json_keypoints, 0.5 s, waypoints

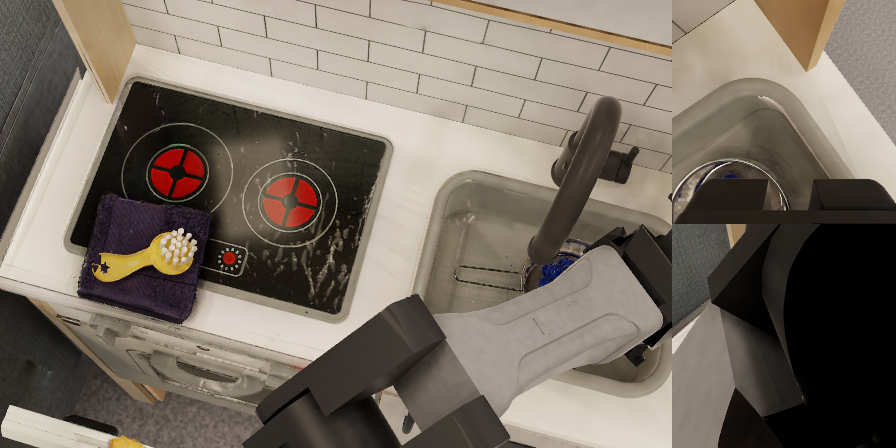R 372 -345 43, 35 -20 -92, -57 -82 -3, 4. Camera 84 -164 916, 34 10 -93, 27 -96 0
{"arm": {"points": [330.9, -320.9, 152.4, 379.2, -335.6, 42.9, 365.7, -355.0, 42.1]}}

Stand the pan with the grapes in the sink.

{"arm": {"points": [331.2, -318.5, 132.9, 378.9, -335.9, 23.7, 367.3, -352.3, 23.1]}}
